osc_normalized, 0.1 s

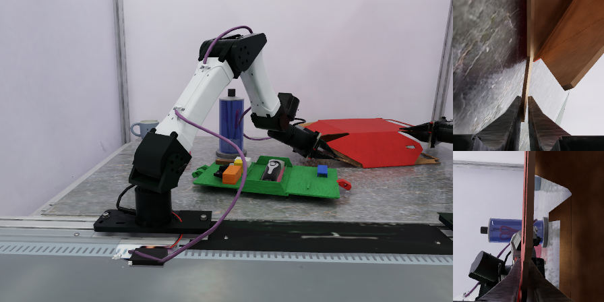R 524 -364 82, 69 72 0, 0 0 -100, 2. L 390 -113 28, 20 -88 -44, 8 -43 90, 4. Camera -551 157 300, 96 4 -26, 4 -100 0

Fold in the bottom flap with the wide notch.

[0.000, 0.000, 0.000, 0.000, 0.000, 0.000, 1.00, 0.000, 0.000, 0.000, 0.005, -0.001, -0.002, 1.00]
